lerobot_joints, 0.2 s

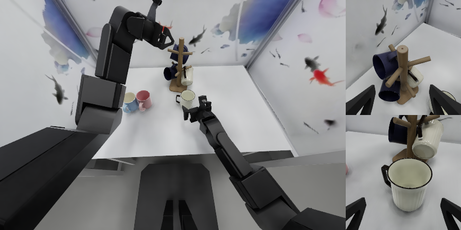R joints 1 12 26 -102 -11 -8 24, 539 -81 103, 89 33 -32, 35 -94 -1, 99. L joints 48 -9 -16 80 40 -26 -69, 712 48 338, 57 -64 -51, -75 -66 -1, 69. Torso joints 62. Base. Camera 217 23 553, 50 0 -87, -1 -100 0
{"right_j1.pos": 1.1, "right_j2.pos": 12.4, "right_j3.pos": 26.0, "right_j4.pos": -102.4, "right_j5.pos": -10.8, "right_j6.pos": -7.7, "right_j7.pos": 24.1, "right_grip.pos": 99, "left_j1.pos": 48.4, "left_j2.pos": -8.7, "left_j3.pos": -16.2, "left_j4.pos": 80.2, "left_j5.pos": 40.2, "left_j6.pos": -25.7, "left_j7.pos": -69.1, "left_grip.pos": 69, "t1.pos": 61.7, "forward.pos": 0.0, "left.pos": 0.0, "turn_left.pos": 0.0}

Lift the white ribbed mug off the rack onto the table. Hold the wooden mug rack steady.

{"right_j1.pos": 1.4, "right_j2.pos": 12.8, "right_j3.pos": 25.6, "right_j4.pos": -102.4, "right_j5.pos": -10.8, "right_j6.pos": -7.7, "right_j7.pos": 24.1, "right_grip.pos": 100, "left_j1.pos": 48.1, "left_j2.pos": -8.8, "left_j3.pos": -15.9, "left_j4.pos": 80.8, "left_j5.pos": 40.5, "left_j6.pos": -25.6, "left_j7.pos": -69.1, "left_grip.pos": 70, "t1.pos": 61.7, "forward.pos": 0.0, "left.pos": 0.0, "turn_left.pos": 0.0}
